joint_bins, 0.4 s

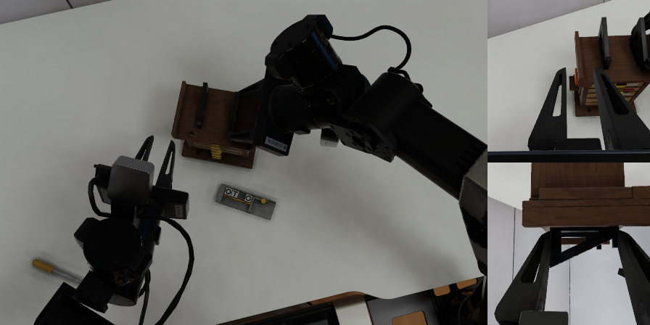R joints 33 116 -103 38 21 154, 361 -24 150, 27 61 -74, -91 41 0, 55. L joints -44 89 -43 -30 18 -4, 334 88 181, 86 -41 -32, -43 -90 -1, 26. Camera 160 20 839, 19 -5 -98, -24 -97 0

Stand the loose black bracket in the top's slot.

126 131 125 130 128 125 38 128 128 128 128 128 128 69
